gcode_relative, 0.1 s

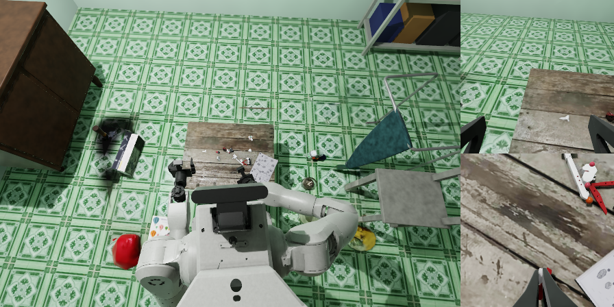R 381 -85 35, 49 21 -84, 40 -92 0, 4. L 454 238 258, 94 -3 -35, -3 -100 0, 89. Camera 60 -3 1391, 34 -1 -94, -8 -100 -1

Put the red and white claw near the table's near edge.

T1 G91 G1 X1.1 Y-0.2 Z-1.9 A-0.1 B-0.1 C-0.1 S0.0
T2 G91 G1 X0.0 Y0.0 Z0.0 A0.0 B0.0 C0.0 S88.9
